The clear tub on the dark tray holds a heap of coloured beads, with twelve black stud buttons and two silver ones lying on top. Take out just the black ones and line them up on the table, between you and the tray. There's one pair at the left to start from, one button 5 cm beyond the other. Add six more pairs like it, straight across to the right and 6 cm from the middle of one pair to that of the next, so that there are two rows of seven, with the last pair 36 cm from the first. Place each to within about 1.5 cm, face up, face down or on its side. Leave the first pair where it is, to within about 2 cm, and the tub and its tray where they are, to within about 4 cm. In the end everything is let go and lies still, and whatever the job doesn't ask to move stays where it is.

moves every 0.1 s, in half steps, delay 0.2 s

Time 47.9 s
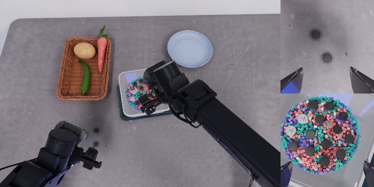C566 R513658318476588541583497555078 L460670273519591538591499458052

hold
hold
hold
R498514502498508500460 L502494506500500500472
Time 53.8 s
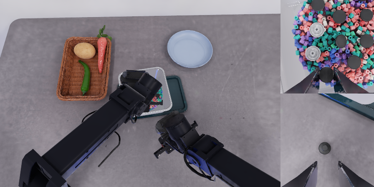C566 R523681288475589538579497561023 L499676312502594533600500493015

R492496510504494506500 L451486435498510500490
R490498509504496506500 L453502432500512498490
R486498507504498504500 L455528430500514498490
R486502507502498504500 L459546430502514498490
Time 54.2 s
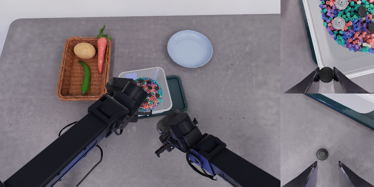C566 R522680291471587540577497563023 L488671299503595531599501488015

R484502509502500504500 L465558434502512496490
R481500511 L471560440504512496490
R481496511504502504500 L482554453504510494490
R484496509502504504500 L488546463504510496490
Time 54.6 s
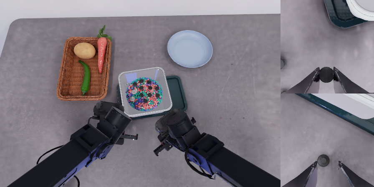C566 R521681292470586541577497564023 L479682286504595530598502482015

R490498507 L499522484504506496490
R494498506 L506502496502504496490
R496498504 L508492502
R494496504 L506494500
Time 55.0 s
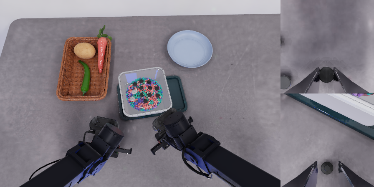C566 R519681292470586542578497563023 L476690279506595531598501479015

R496496504 L506494500
R496498504 L504494500
L504494500
L504496500
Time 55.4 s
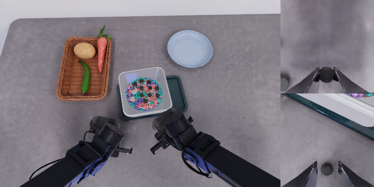C566 R519681293470586542578497562023 L476690279507595531598500478015

hold
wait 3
R500514498498500498500 L498516498
R500528498494500496500 L498534496
R502536496492500494500 L498538496
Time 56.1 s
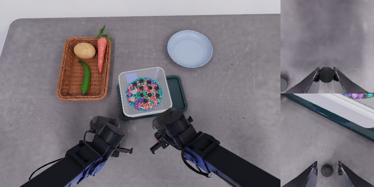C566 R519681293470585542578497562023 L477689280508595532597500477015

R502534496490500494500 L498528498
R502524498494500496500 L500514500502500498514
R502518496496500496500 L498508500502500500510
R502510496 L498492498500500500506
